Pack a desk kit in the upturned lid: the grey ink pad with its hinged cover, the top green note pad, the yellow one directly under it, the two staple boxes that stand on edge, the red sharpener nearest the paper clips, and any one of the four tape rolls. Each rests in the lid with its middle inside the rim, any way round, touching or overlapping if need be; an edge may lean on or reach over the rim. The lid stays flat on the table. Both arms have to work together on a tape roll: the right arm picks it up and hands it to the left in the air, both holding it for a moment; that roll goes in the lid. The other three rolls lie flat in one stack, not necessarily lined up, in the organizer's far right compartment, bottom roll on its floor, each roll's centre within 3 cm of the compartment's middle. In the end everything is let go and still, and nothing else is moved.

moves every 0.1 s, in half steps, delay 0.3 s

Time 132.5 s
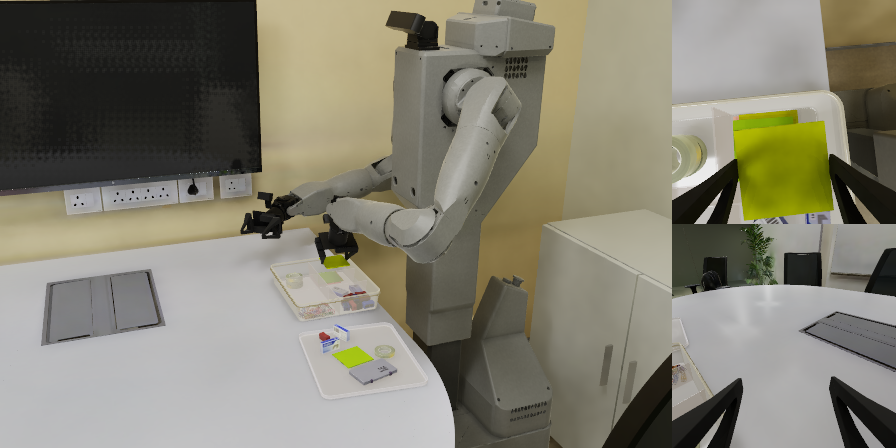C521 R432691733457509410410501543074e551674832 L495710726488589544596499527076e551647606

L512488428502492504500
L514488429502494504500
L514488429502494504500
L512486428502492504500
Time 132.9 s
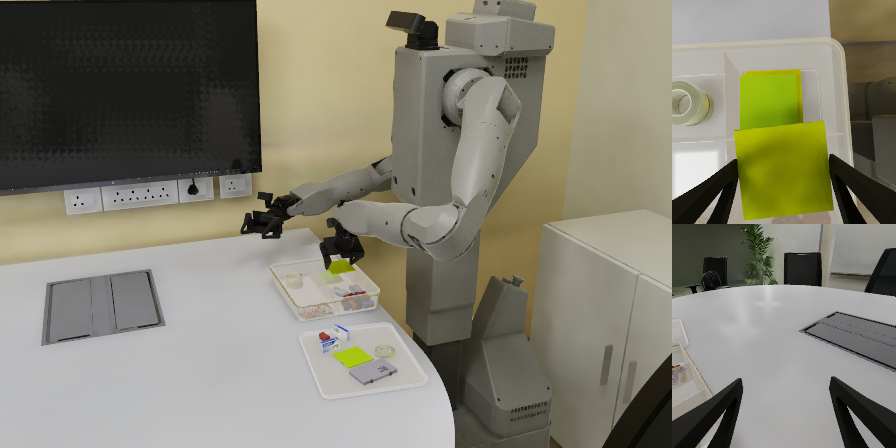C521 R432691733457509410410501543074e551674832 L499710711486589543595499532076e562642596

L512488425502492504500
L512488428502494504500
L513488426499494504500
L512488428499492504500
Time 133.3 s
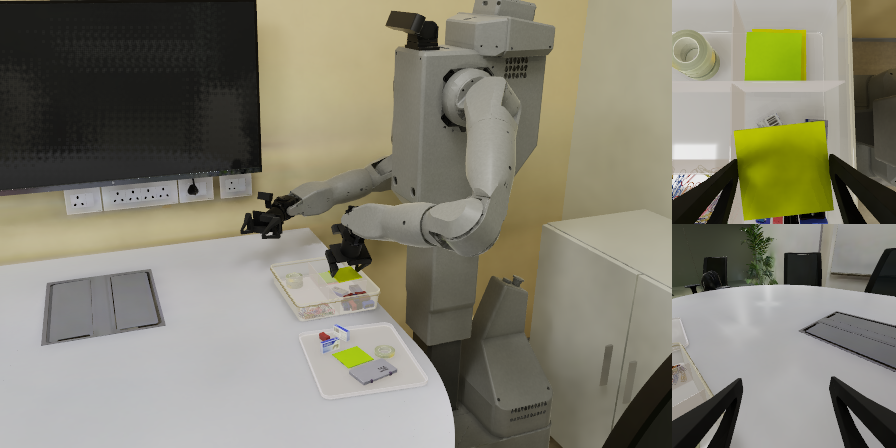C521 R432691733457509410410501543074e551674832 L503709697484589543593499536076e573635588

L512486428501492506500e569468475
L512488428501494506500e569468478
L517492428500494503500
L521494429500492500500
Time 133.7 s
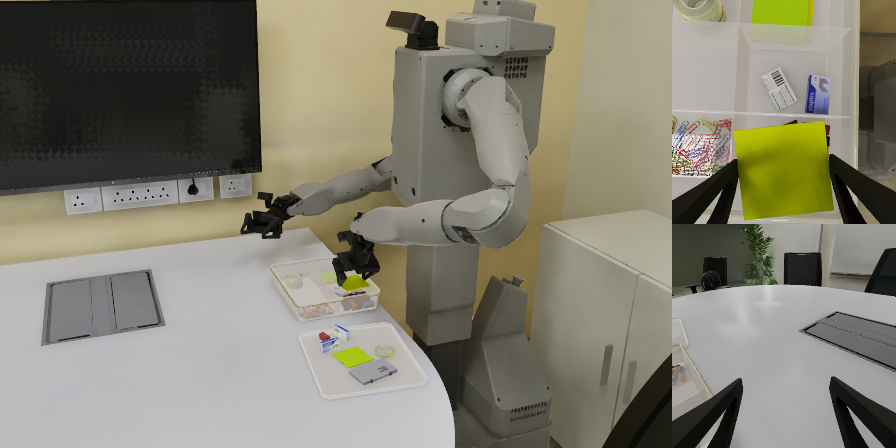C521 R432691733457509410410501543074e551674832 L507709683483589542592499540076e584628582

L512488428498492503500
L514488429498494503500
L513486430499494504500
L509486428499494504500
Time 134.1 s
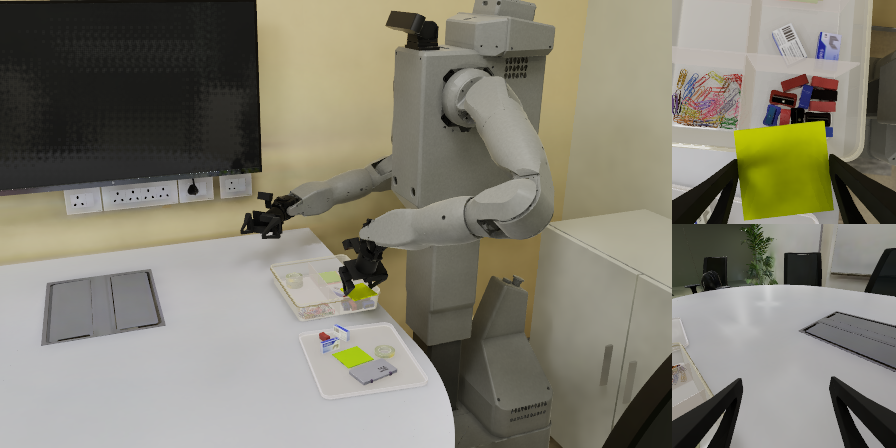C521 R432691733457509410410501543074e551674832 L511710669481590540589499545076e596621578

L512488425498492503500
L510488424498492503500
L509494425498494503500
L509500425498494503500
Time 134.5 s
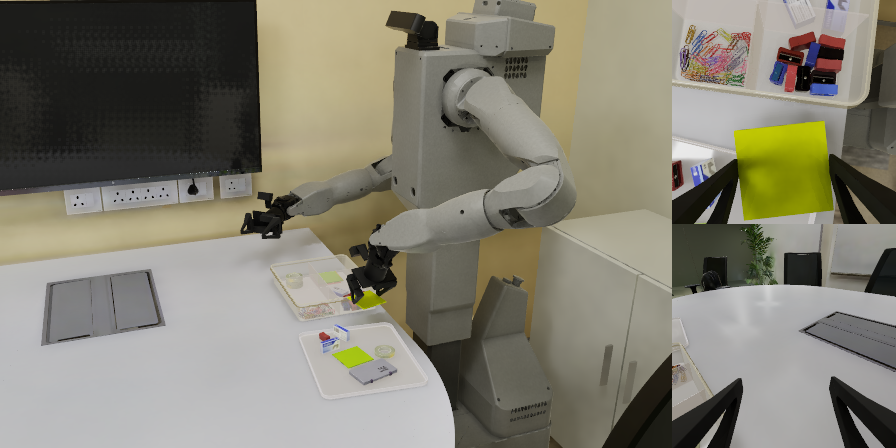C521 R432691733457509410410501543074e551674832 L516709656480590538588499548076e606613576

L504520442497494505500
L502532460
L497526483499500502500
L490520500
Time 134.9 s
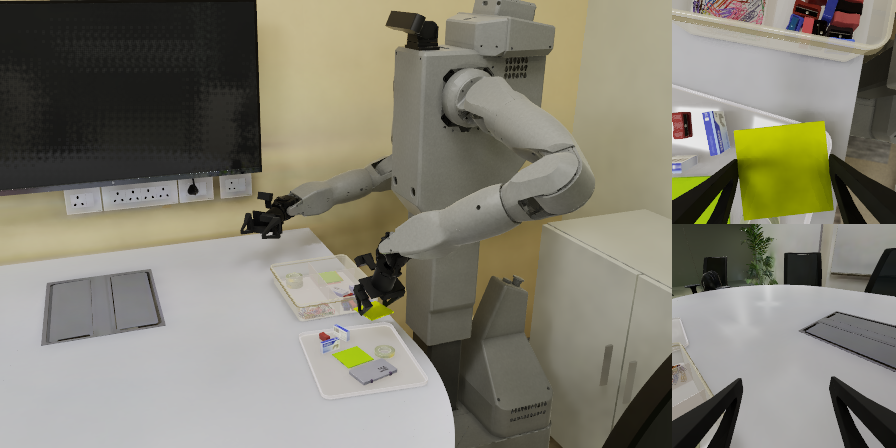C521 R432691733457509410410501543074e551674832 L520711641479591535585499553076e613607575

L485520507e494524505
L484520508499502504500e494526505
L493516507
L499514509
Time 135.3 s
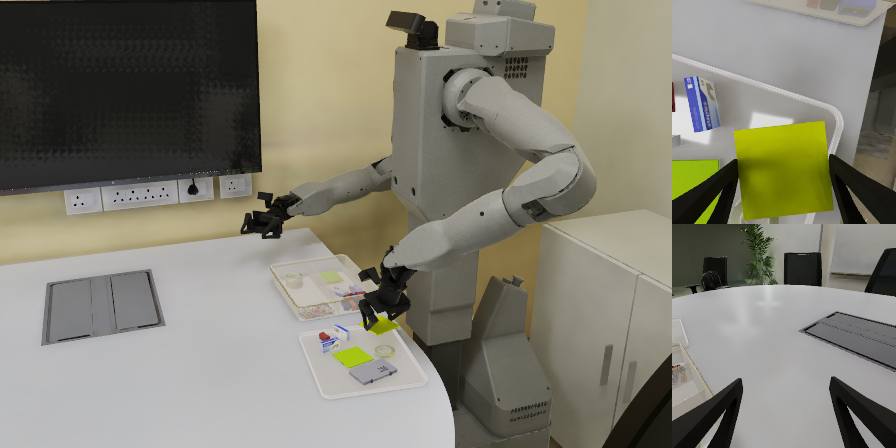C521 R432691733457509410410501543074e551674832 L522718637480592534584498554076e614608575

L493508507
L486508502
L484506506
L484506506
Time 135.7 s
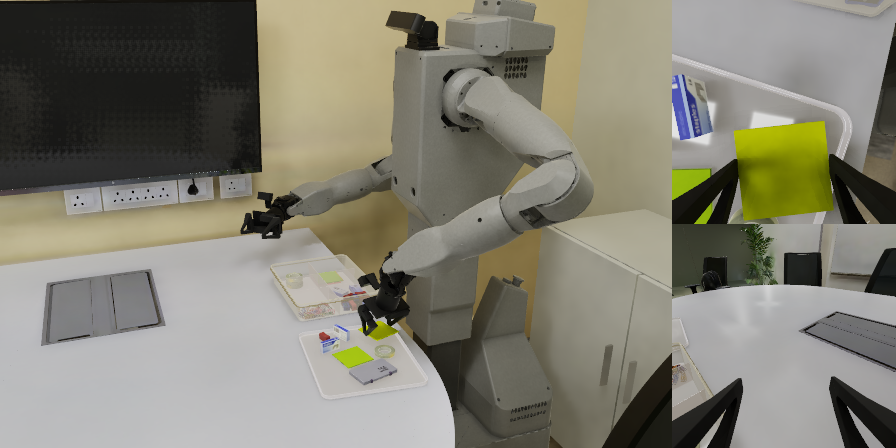C521 R432691733457509410410501543074e551674832 L523722637481592533584498554076e613611576

L484504506
L484500506
L484496506501500506515
L485492507501500506515
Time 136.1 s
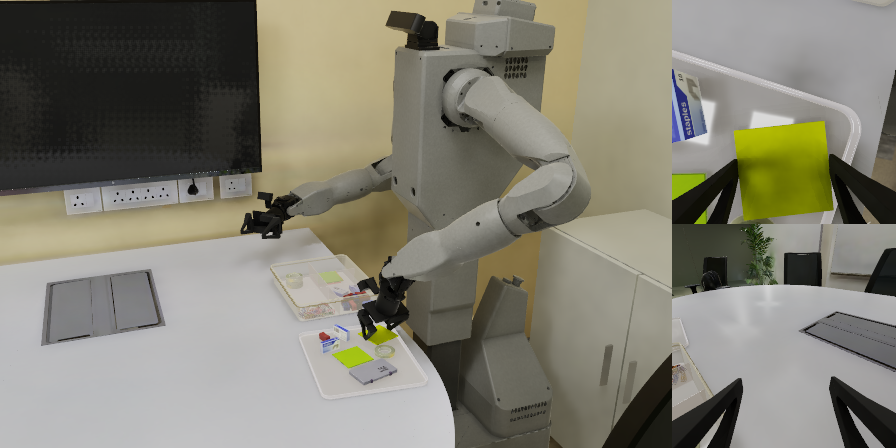C521 R432691733457509410410501543074e551674832 L522725637481592533584499554076e612613576

L487490505501500506511
L487490505
L487490505
L490492503
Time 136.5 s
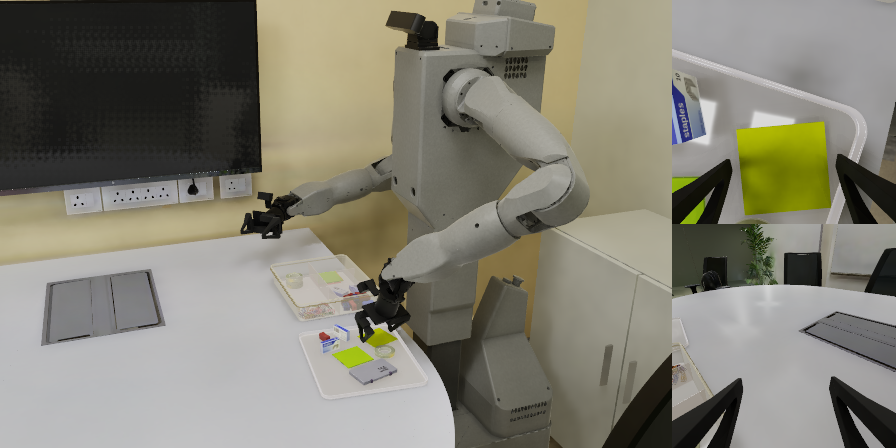C521 R432691733457509410410501543074e551674832 L522726637480592533584499554089e612614577

L493494503
L496496502
hold
hold
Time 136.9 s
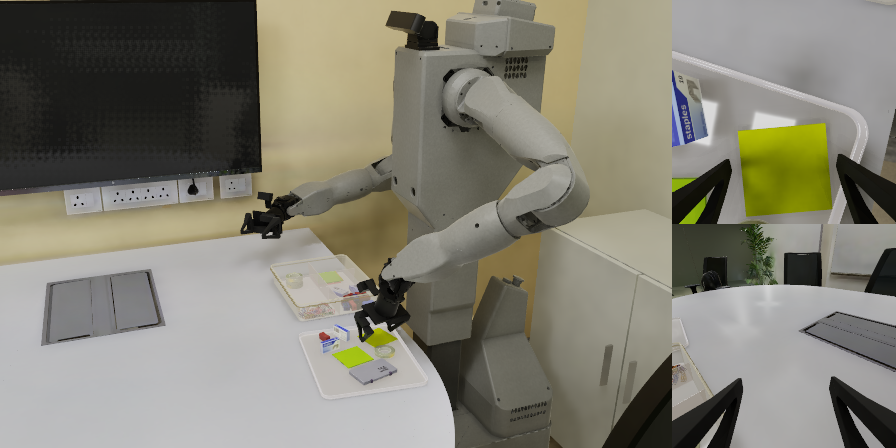C521 R432691733457509410410501543074e551674832 L521726637479592533584500554090e612614577

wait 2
L494480498
L492460497
L491432496
L489418487
L491410489
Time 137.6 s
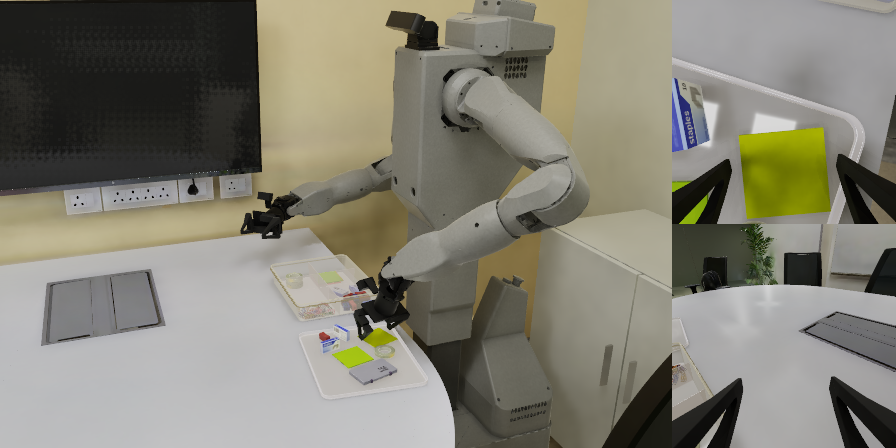C521 R432691733457509410410501543074e551674832 L521723638479592534585500553090e612613576

L493410490
L495408494
L496410492
L497444493
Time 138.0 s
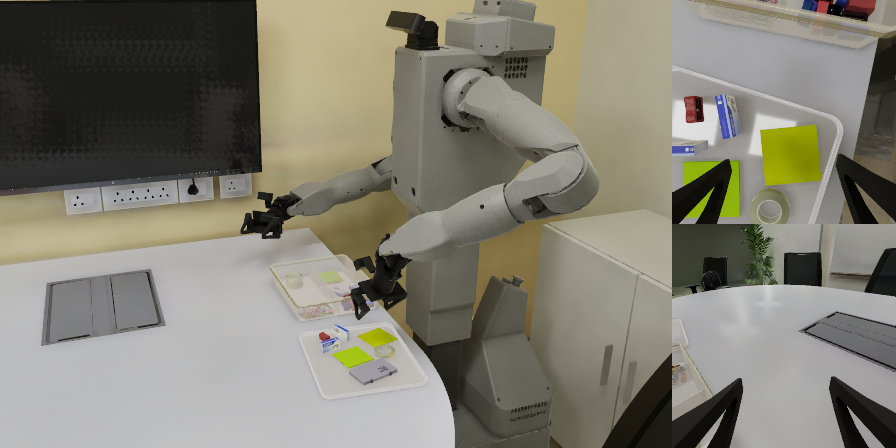C521 R432691733457509410410501543074e551674832 L519708638479592534585500553090e615606575

L499480492
L502502494
L504506498
L502504497
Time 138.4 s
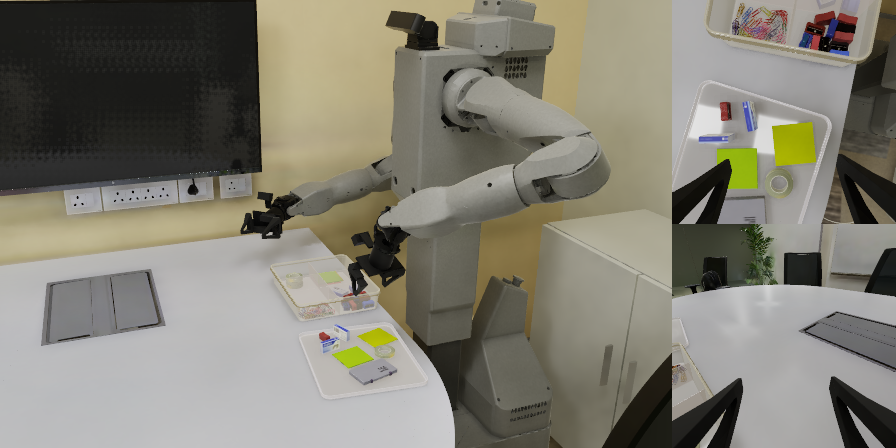C521 R432691733457509410410501543074e551674832 L517693637477592533585502553090e619600575

L502504497
L501504498
hold
hold
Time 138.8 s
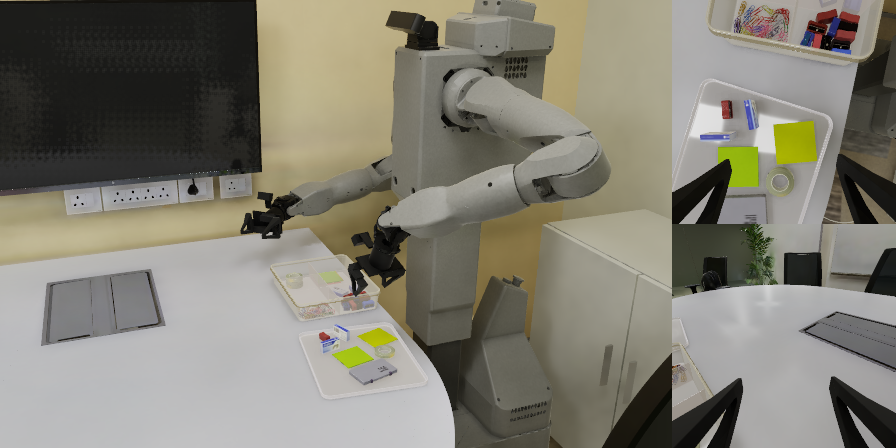C521 R432691733457509410410501543074e551674832 L517693636477592533584502554090e619600575

hold
hold
hold
hold
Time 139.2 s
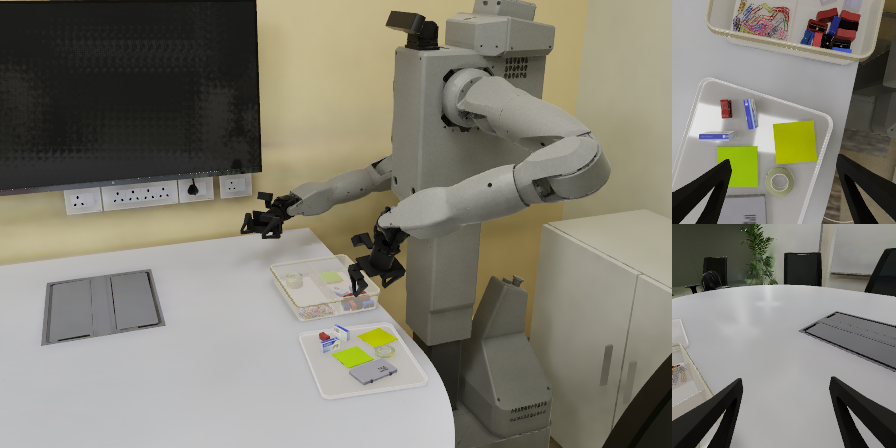C521 R432691733457509410410501543074e551674832 L517693636478592533584501554090e619600575

hold
hold
hold
hold
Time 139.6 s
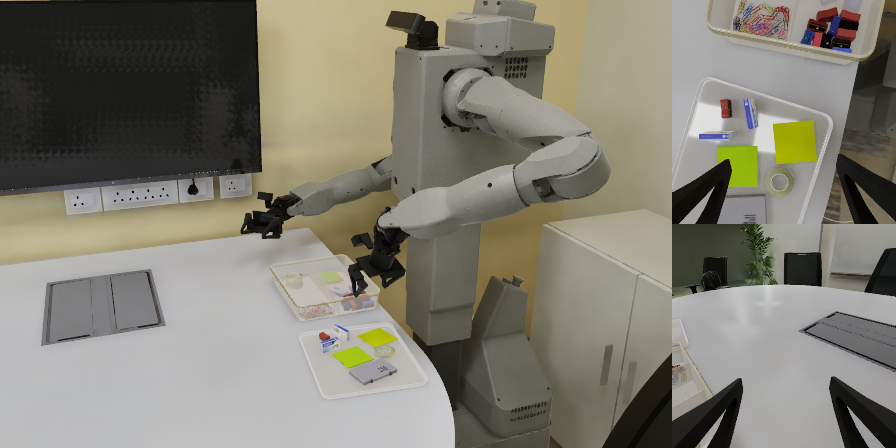C521 R432691733457509410410501543074e551674832 L517693636478592533584501554090e619600575

hold
hold
hold
hold
